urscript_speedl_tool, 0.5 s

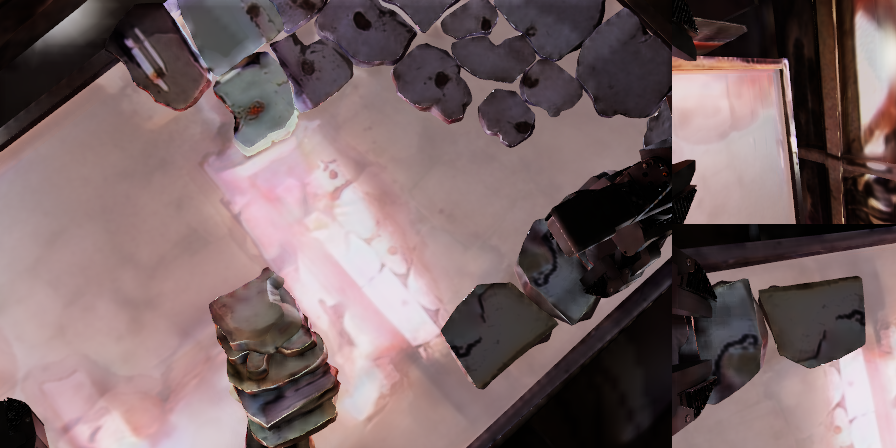R 273 1108 304, -23 96 -15, -47 2 88, 39. L -378 1008 110, -43 57 70, 85 -1 53, 82. Camera 1157, 0 95 30, 100 0 0

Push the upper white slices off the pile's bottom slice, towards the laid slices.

speedl(in_tool([-0.026, 0.004, -0.011, 0.00, 0.00, -0.01]), a=5) # right
rq_move(138) # right
speedl(in_tool([0.000, 0.000, 0.000, 0.00, 0.00, 0.00]), a=5) # left
rq_move(0) # left
